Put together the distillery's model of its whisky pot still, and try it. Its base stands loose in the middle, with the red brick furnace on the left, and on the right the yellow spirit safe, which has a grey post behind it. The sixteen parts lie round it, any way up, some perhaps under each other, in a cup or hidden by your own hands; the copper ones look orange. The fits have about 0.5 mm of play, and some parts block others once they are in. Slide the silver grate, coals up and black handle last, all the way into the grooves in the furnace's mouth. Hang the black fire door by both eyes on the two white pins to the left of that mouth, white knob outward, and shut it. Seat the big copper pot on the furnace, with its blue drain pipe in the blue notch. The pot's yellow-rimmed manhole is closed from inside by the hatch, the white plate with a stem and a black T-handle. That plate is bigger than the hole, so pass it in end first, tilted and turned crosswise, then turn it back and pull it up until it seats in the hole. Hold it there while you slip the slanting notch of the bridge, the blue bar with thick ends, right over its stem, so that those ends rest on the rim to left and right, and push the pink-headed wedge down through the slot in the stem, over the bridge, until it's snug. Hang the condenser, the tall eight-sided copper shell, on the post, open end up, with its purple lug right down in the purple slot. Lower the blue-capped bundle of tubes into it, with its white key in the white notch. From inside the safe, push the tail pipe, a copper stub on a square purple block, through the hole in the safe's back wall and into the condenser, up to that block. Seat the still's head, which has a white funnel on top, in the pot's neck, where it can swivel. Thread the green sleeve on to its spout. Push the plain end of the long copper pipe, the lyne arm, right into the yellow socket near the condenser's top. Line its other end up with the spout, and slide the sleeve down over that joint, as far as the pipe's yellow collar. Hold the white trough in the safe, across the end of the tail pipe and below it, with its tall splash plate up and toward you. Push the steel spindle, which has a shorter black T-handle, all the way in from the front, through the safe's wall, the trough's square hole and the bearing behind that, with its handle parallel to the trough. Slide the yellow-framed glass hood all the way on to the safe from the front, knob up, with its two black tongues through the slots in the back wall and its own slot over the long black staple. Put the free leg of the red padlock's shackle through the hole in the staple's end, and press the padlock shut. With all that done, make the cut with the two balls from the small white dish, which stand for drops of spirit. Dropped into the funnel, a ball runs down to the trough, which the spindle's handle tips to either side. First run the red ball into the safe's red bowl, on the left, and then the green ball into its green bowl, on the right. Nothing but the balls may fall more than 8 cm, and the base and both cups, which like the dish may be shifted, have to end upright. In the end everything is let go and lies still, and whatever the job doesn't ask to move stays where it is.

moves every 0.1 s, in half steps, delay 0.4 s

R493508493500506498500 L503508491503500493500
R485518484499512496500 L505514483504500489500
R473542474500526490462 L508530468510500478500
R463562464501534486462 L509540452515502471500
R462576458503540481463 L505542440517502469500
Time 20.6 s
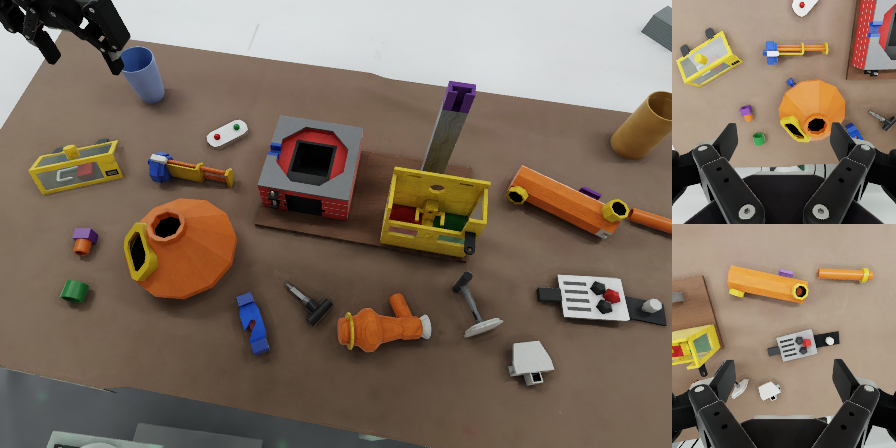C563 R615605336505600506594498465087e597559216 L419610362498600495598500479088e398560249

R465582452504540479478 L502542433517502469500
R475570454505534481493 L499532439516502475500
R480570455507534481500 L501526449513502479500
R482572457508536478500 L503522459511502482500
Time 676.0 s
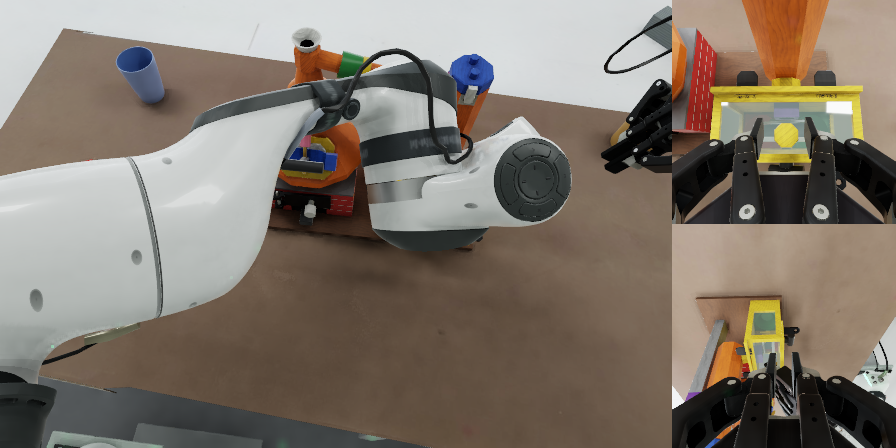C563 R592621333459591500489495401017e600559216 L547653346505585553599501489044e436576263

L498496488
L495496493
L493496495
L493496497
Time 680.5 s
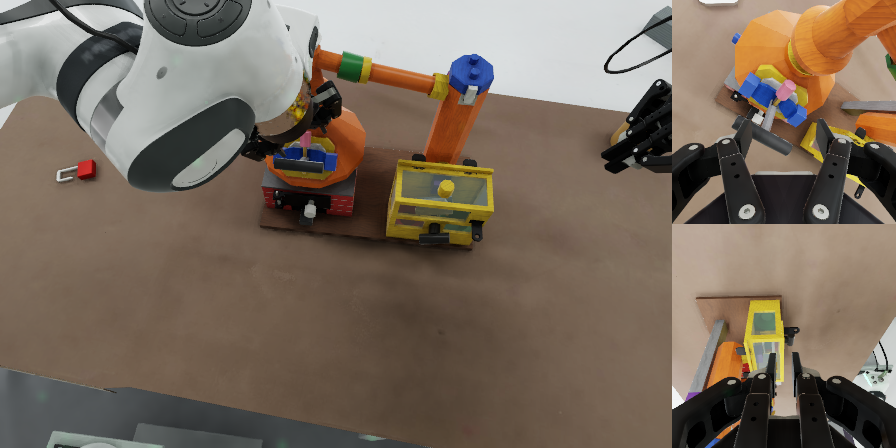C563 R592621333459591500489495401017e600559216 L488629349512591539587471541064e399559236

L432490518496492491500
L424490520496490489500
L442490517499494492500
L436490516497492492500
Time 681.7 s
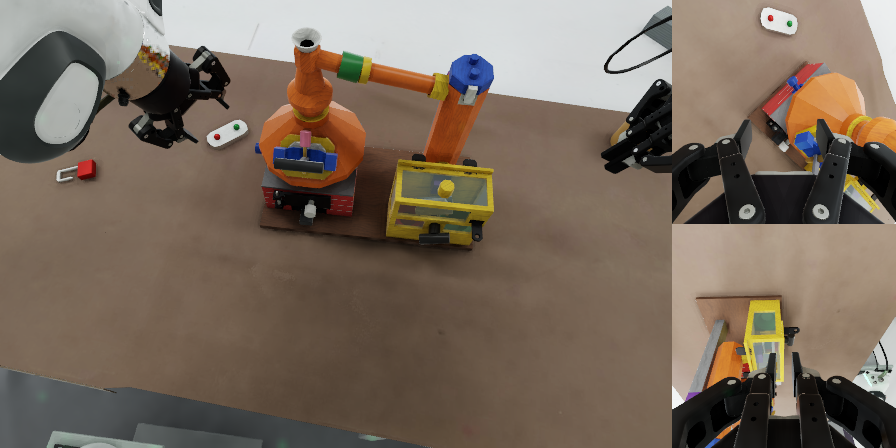C563 R592621333459591500489495401017e600559216 L454629357519593533568464564064e390559228

L431492515493492493500
L422492518493488493500
L438490515495492495500
L434490518495492493500
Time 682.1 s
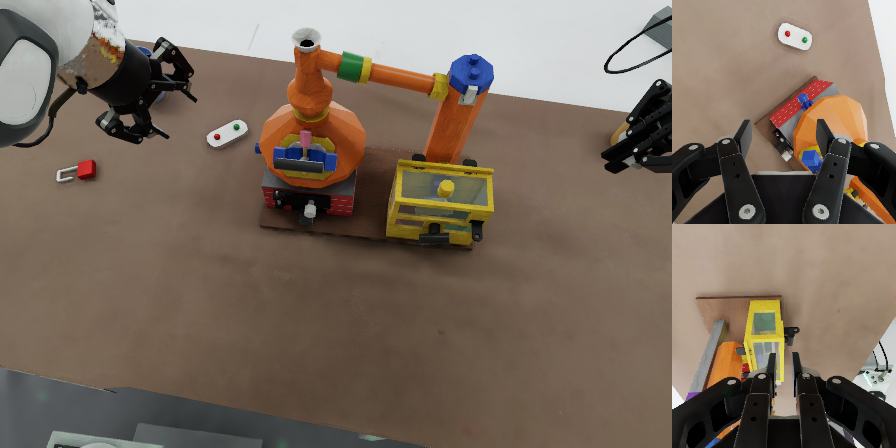C563 R592621333459591500489495401017e600559216 L442629359520593531560463571064e388559227

L433490520493492493500
L421492523492490491500
L437488524495492495500
L434490528493492495500
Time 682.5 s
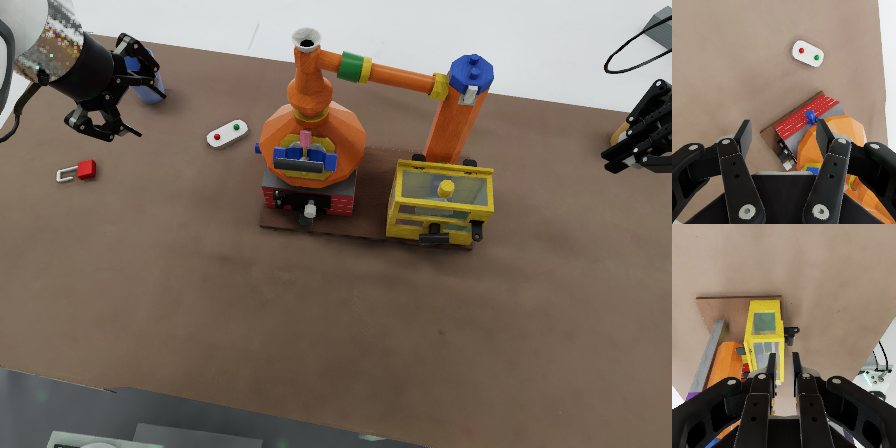C563 R592621333459591500489495401017e600559216 L431630361522593528552464578064e387560227

L432494531493490495500
L421498537491488494500
L435500536493492497500
L432506541491492497500
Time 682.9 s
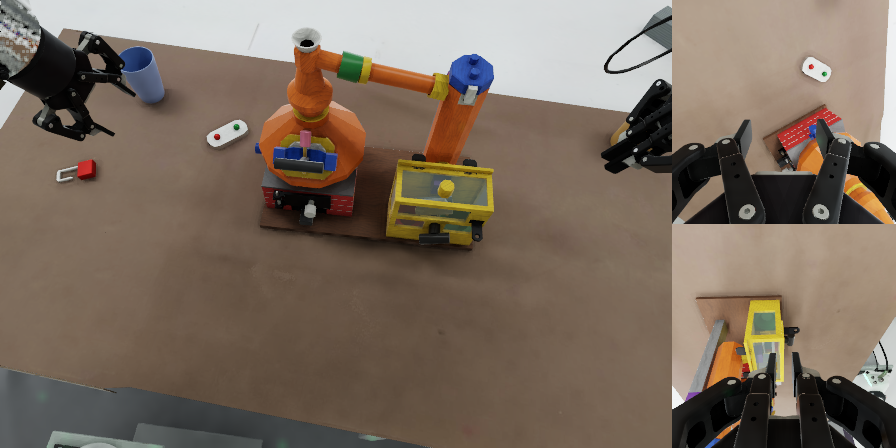C563 R592621333459591500489495401017e600559216 L419631362524593526543465583064e386560227

L431510545489490498500
L421514549489488496500
L435510546491492497500
L431516545492492499500
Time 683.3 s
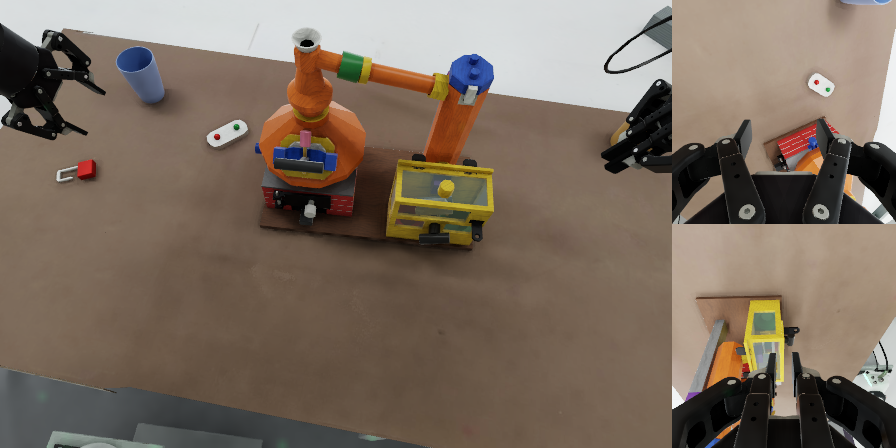C563 R592621333459591500489495401017e600559216 L408632363527593524534467588064e385560227

L429522545489490498500
L421528547487488498500
L435522544492492499500
L435530544490492500500
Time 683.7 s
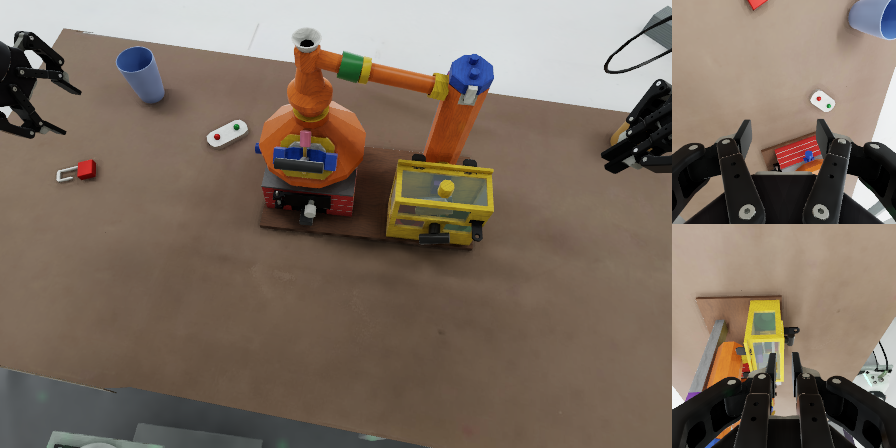C563 R592621333459591500489495401017e600559216 L398635365529593522525471592064e385559232

L437538544489490498500
L431548543487488498500
L442538541490492500500
L448548540490492500500
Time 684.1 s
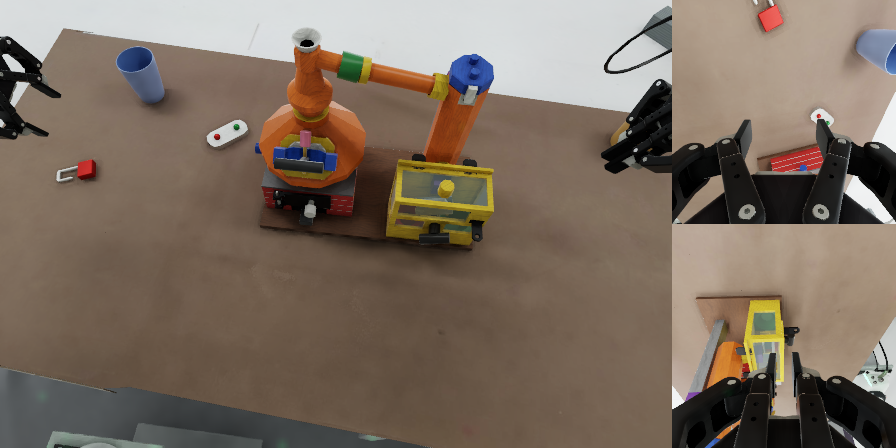C563 R592621333459591500489495401017e600559216 L387639367530593520516475596064e386559237

L452556539490492500500
L448570540488490500500
L456556536490494502500
L458564538490492502500
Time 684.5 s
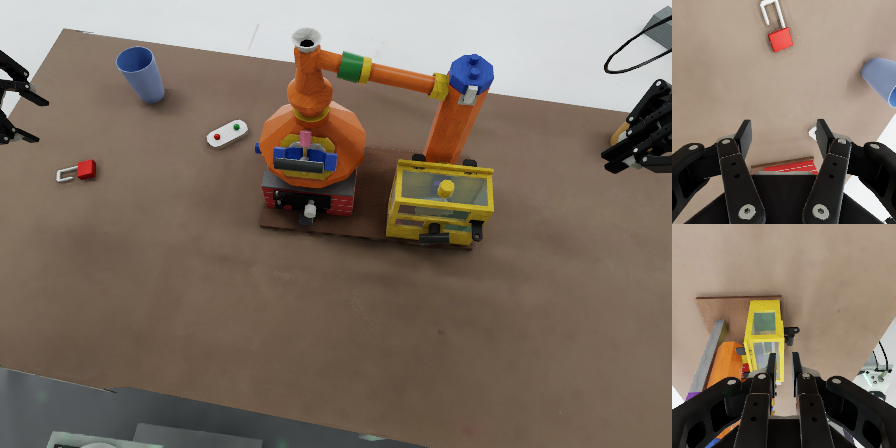C563 R592621333459591500489495401017e600559216 L379646369532593517506480598064e387560244

L462570539490490500500
L460580540490488500500
L464592539488486500500
L469594540488486502500
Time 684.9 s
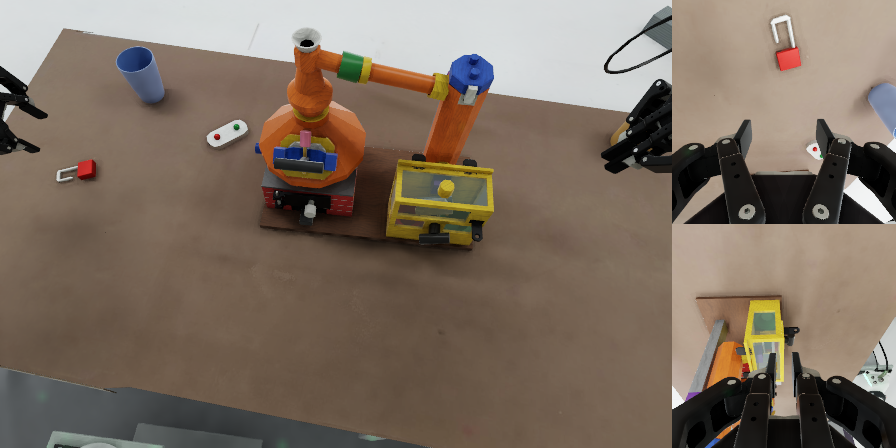C563 R592621333459591500489495401017e600559216 L373655370534593514498486599064e389561252

L477586541490490502500
L485572541492492503500
L491558540495494505500
L495548538497496505500
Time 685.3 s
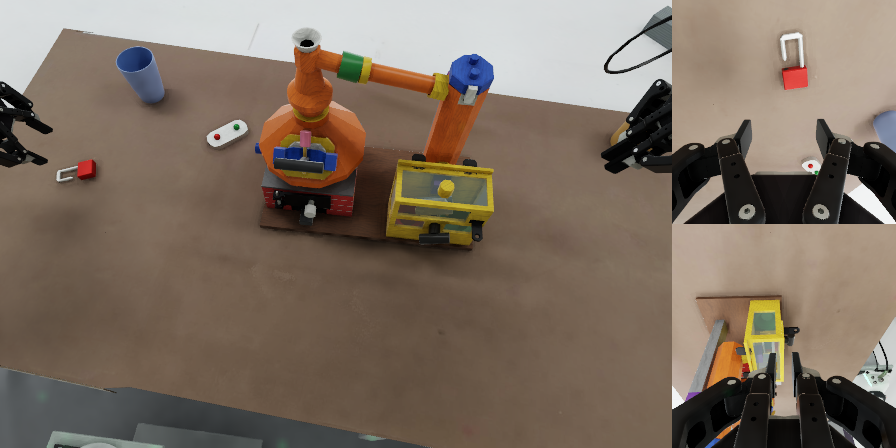C563 R592621333459591500489495401017e600559216 L370666371536593511488493599064e390563260

L498538535497498505500
L498532535497498505500
L500528535e499518537
L500528535e498518535
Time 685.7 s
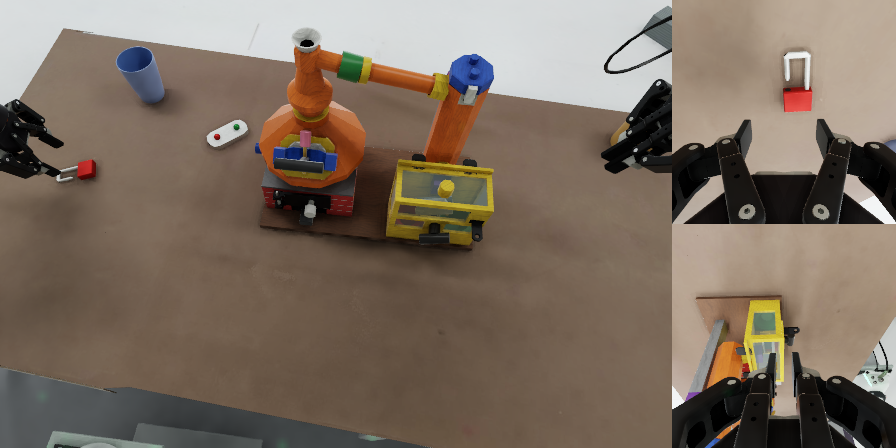C563 R592621333459591500489495401017e600559216 L369676372537593509482498598064e391566267

L500528535499500504500
L498528531
L497526529
L498522531
